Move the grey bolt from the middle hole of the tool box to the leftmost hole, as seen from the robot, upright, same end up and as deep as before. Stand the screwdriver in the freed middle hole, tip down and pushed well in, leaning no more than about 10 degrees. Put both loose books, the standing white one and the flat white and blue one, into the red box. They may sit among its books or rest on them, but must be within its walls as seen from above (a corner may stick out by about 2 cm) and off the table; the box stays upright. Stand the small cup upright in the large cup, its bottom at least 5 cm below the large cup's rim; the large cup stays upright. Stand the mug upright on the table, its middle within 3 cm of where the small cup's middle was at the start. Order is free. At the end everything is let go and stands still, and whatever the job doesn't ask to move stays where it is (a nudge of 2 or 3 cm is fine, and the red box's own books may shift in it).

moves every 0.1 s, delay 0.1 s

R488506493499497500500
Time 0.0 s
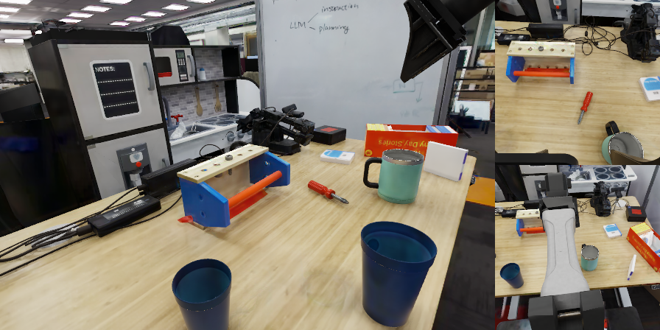C521 R571512379442567546561499579074

R477513485499495499500
R478516485498495498500
R477525484496496496493
R475531484496497495493
R470535479496495495500
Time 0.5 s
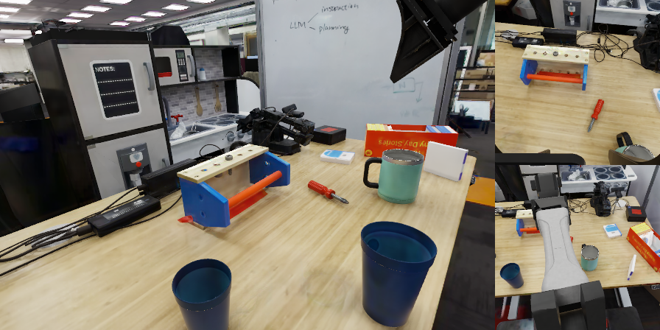C521 R563512374436565542554499584067

R481533484495497494500
R483536484495498493495
R479538483495497493495
R472541477495495493500
R483538483496497493500
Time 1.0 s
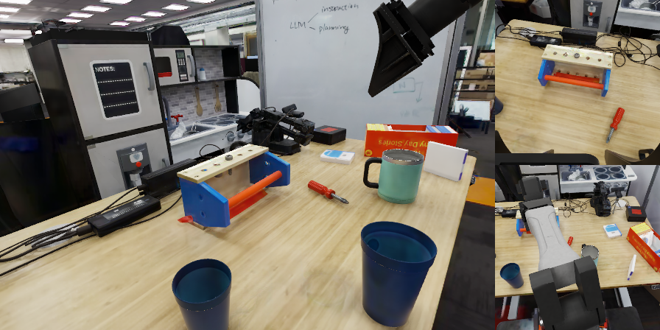C521 R550517367433565535546500589061

R483535484496498493500
R480535483497497494500
R473540478496495493500
R481533483496497494500
R480528484497497495492
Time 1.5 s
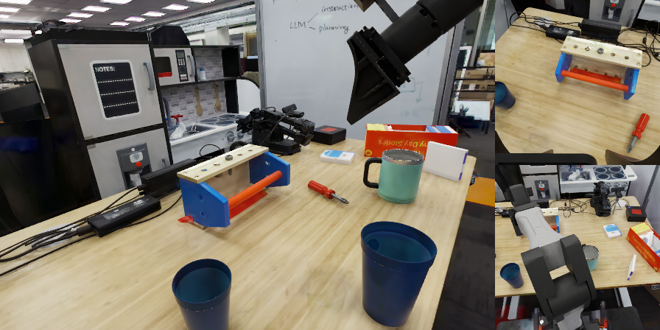C521 R541525361432568528539501592062

R474524483498496497492
R467527478497495496500
R478525483497497495500
R478525484497497496495
R474523483498496497495
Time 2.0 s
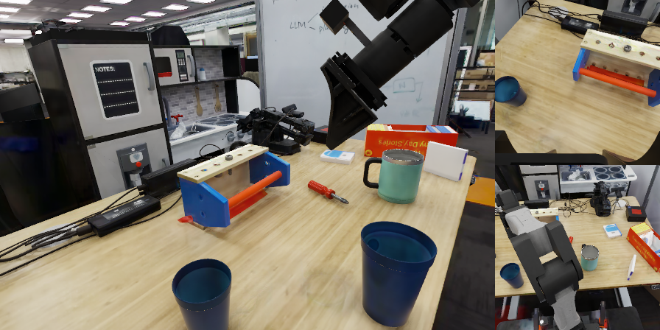C521 R530533353433571521531501595053

R467527478497494497500
R478526481497495496500
R478527481497495496500
R474526480497494497500
R467529475497492497500
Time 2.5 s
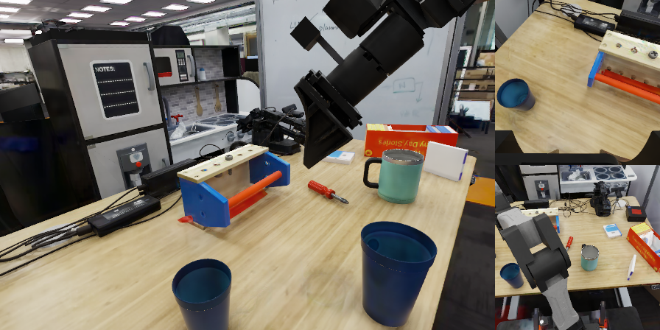C521 R521538348432572517526501597048

R478528478497494496500
R479529478497493495493
R475528478497493496493
R468531475497491496500
R480530478497493495500
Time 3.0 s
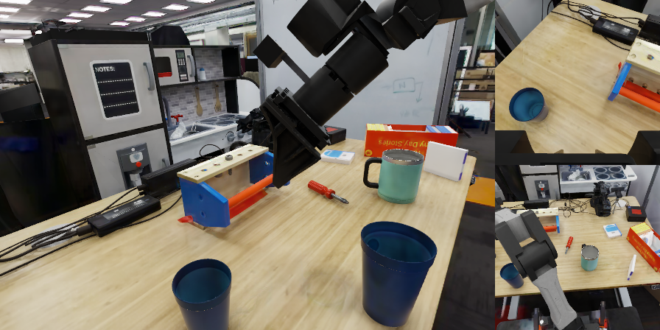C521 R507544341431571510517503598040

R481532478497492494495
R480530479498492495495
R477530478498492495500
R483532478498492494500
R491529483498494494500
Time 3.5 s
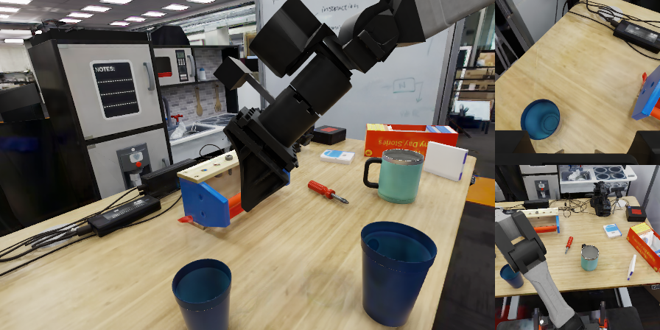C521 R496549334430572503510506599036

R493527486499495495500
R494525488499495495500
R494526487499495495500
R497527487499495494500
R498528488499496494500
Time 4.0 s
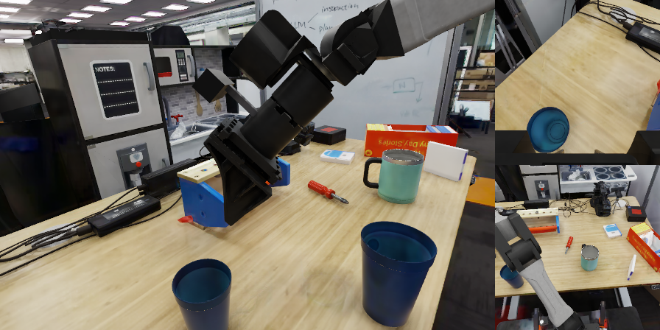C521 R491551331430572499506506600036

R498527488499496494500
R498526489499496494500
R499526489499496494500
R501525491499496494500
R503524492499497494500
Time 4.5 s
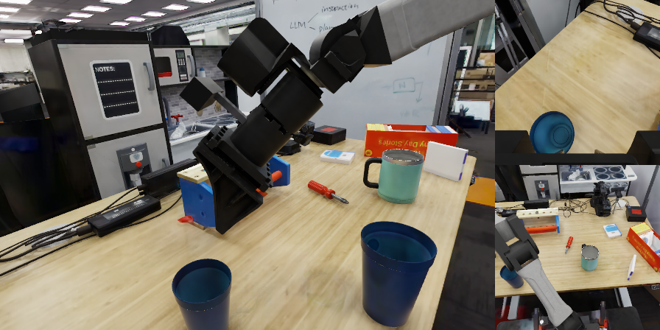C521 R488553329431572497503507600036

R505524493499497494500
R505523493499498494500
R505523494500498494500
R505523494500498495500
R505521494500498495500
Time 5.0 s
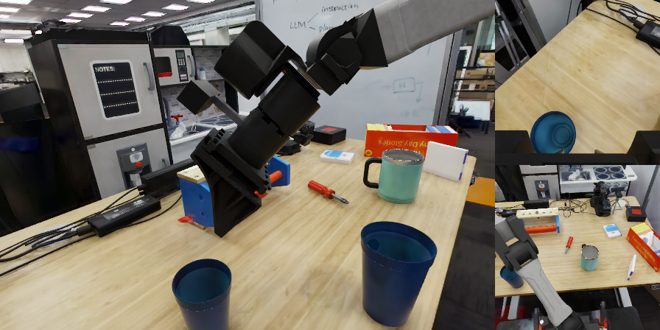C521 R487554329431573496502507600036

R505514496500499497500
R504508498
R503504500
R503504501
R503504501
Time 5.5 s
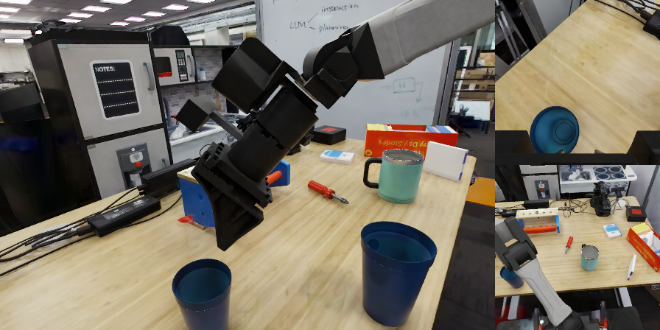C521 R488558327434575495501507600036

R502502500
hold
R499498501
R500498501
R500498501
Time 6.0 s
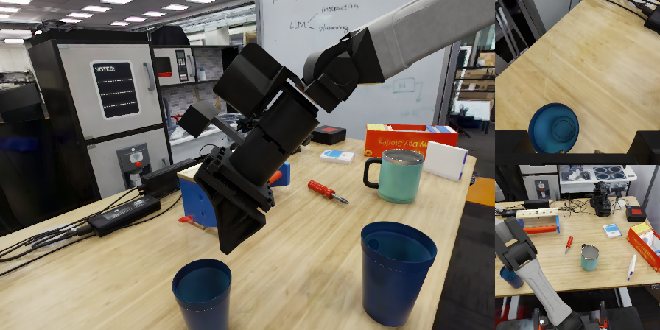C521 R489560327435576495501507600036

R500498501
R499497501
R499497501
R493505500
R488511499
R484516498500499500500
R485515498
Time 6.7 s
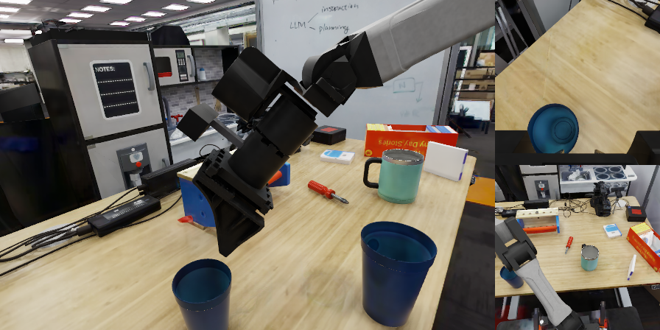C521 R488561327435576495501507600036

R487512497
R488508497
R488506496
R489507496
R490508496
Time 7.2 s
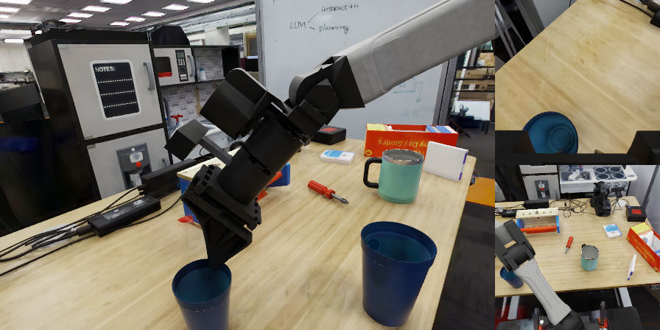C521 R484566327435576495501507600036

R490509497
R490509497
R492507498
R494505498
R495502498
